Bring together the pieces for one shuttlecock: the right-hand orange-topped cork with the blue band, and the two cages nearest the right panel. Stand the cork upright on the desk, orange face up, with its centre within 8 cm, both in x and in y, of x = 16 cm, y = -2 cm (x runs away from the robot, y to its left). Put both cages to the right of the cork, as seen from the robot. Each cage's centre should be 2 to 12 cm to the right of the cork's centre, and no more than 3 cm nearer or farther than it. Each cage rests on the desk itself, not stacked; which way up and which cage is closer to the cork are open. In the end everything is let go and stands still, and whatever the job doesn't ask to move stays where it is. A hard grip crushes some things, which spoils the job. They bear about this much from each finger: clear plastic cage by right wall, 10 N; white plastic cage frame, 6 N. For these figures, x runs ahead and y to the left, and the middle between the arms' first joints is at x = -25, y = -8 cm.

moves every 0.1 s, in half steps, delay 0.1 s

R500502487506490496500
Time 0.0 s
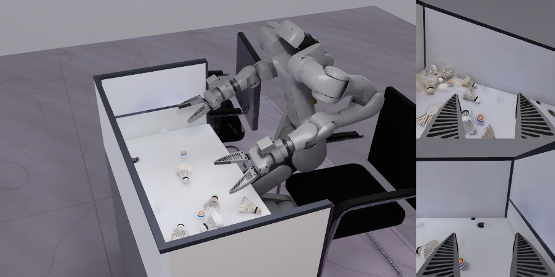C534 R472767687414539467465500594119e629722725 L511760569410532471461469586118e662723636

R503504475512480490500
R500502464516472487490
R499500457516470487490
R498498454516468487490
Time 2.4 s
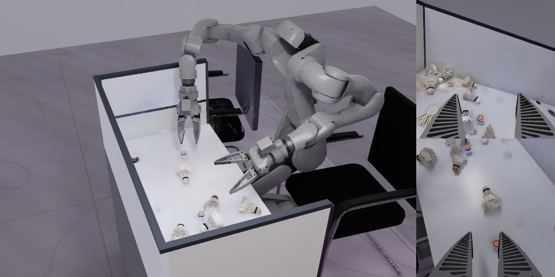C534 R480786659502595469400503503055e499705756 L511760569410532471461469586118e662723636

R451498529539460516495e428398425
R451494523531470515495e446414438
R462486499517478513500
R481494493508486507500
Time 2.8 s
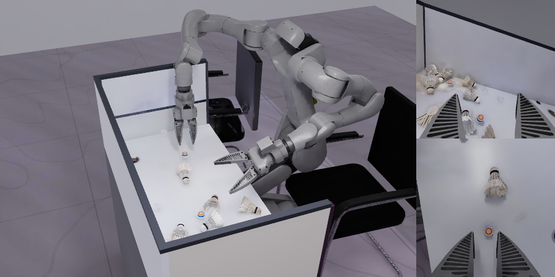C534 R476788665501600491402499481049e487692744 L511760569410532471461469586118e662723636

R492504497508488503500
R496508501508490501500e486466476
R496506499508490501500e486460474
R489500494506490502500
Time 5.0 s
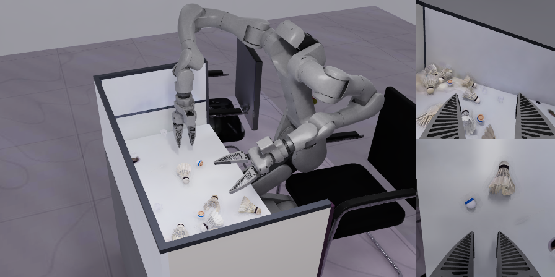C534 R476791664499600502407500464049e482682732 L511760569410532471461469586118e662723636

R538512467512462509500e482468417
R541514468514460509500e483462407
R540506459511460510500
R541510464511460510500
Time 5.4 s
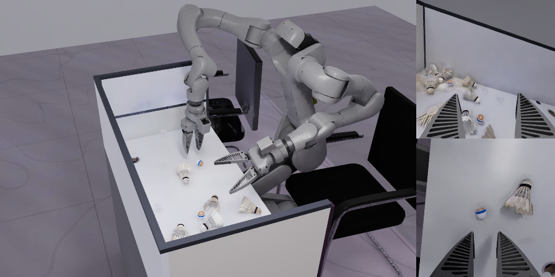C534 R484793657492599509419498442049e478677717 L511760569410532471461469586118e662723636

R538514471514462509500
R525530477510470508500e507482417
R516548487507480505500e507494434
R504546489501490503500
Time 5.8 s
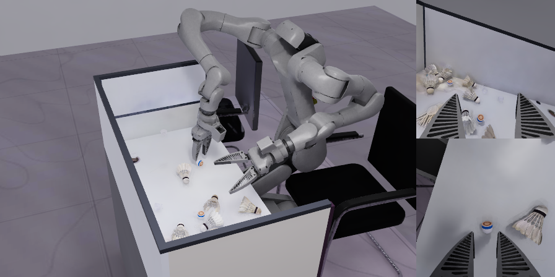C534 R490798653484598514434500425049e478675701 L511760569410532471461469586118e662723636

R499546497
R499530502500500500495
R499512497500500500495e502496494
R497502497500500500494e502488494
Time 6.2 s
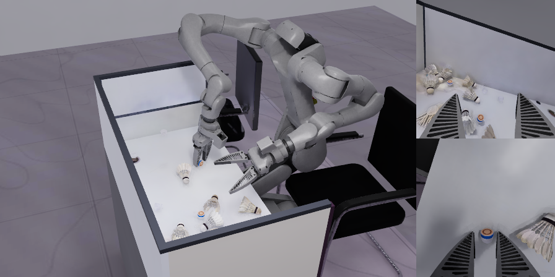C534 R490805652483598514436500423045e479678697 L511760569410532471461469586118e662723636

R497498497500500500494
R498500499500500500494
R500500500500500500494
R498500499500500500494
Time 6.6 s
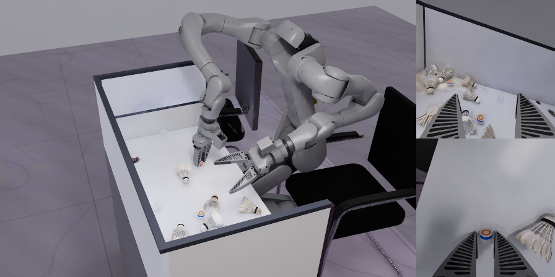C534 R490805652483598514436500423035e479676696 L511760569410532471461469586118e662723636

R498500499500500500494
R498500499500500500494
R499500497500500500494
R498500499500500500494
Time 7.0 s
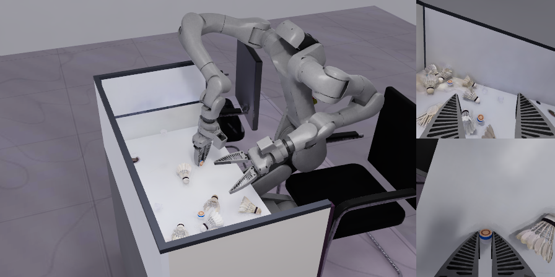C534 R490805652483598514436500423025e479676696 L511760569410532471461469586118e662723636

R500500500500500500494
R500500500500500500495
R500500500500500500495
R501466498500500500507
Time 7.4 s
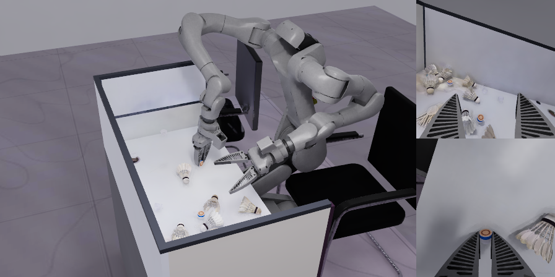C534 R490805652483598514436500423024e479676697 L511760569410532471461469586118e662723636

R502432494
R505438481489506494500
R505462474481514489500e500462553
R511482470476520485500e498484570
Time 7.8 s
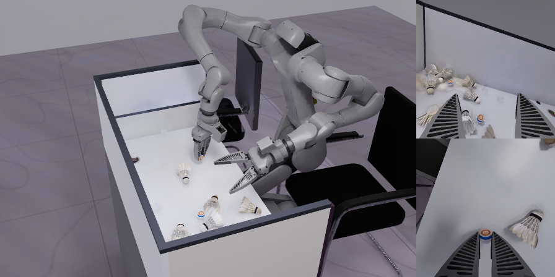C534 R490796650486599510434499425024e479670701 L511760569410532471461469586118e662723636

R510490467474522484500
R514496469473524481500
R519500466473524480500
R519500464473522480500
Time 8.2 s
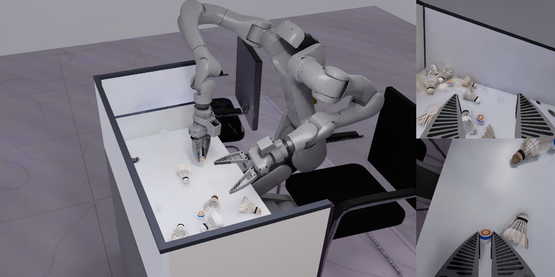C534 R492794643497600493423494436024e479671716 L511760569410532471461469586118e662723636

R519500464473522480500
R519502466473522480500
R520504469474524478500
R520504469474524478500
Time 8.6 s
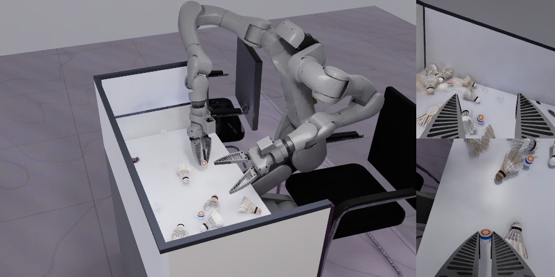C534 R494794635507596474414493449024e481678730 L511760569410532471461469586118e662723636

R518504468473524480500
R518506475473522480500e536560571
R516508480474522478500e542560571
R511520483482514485500
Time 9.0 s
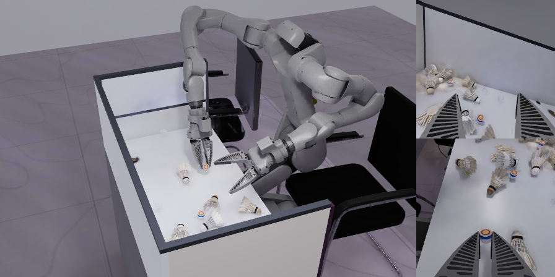C534 R497795629514588455407497464024e486687742 L511760569410532471461469586118e662723636

R507532486492508493500
R508534490
R509530493
R506518496
